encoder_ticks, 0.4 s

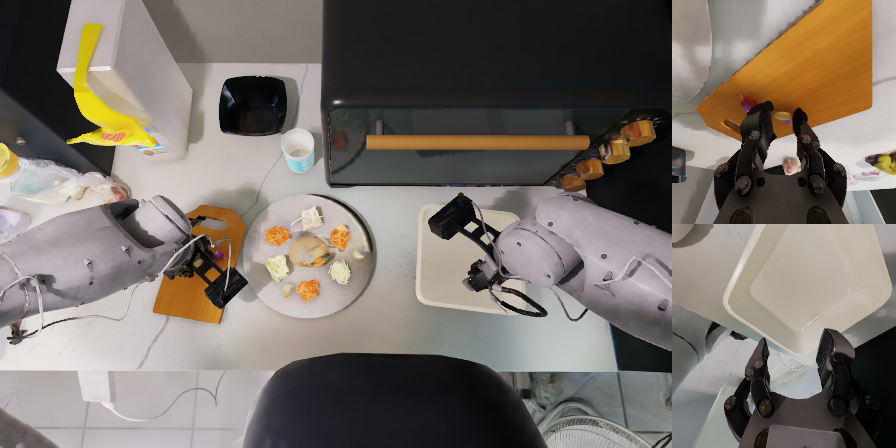R joints -106 54 111 -121 39 3 56, 330 -237 137, 4 3 -100, 65 -76 0, 69. L joints -51 -53 72 -112 67 -41 0, 362 292 29, 2 3 -100, -74 68 1, 24. Camera 188 14 877, 29 0 -96, 1 -100 0
847,2659,3311,666,2491,2080,2682,69,1467,1444,2865,775,2812,1578,2045,24

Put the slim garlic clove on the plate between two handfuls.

847,2659,3311,666,2491,2080,2682,70,1450,1284,2778,802,2392,1637,1795,21
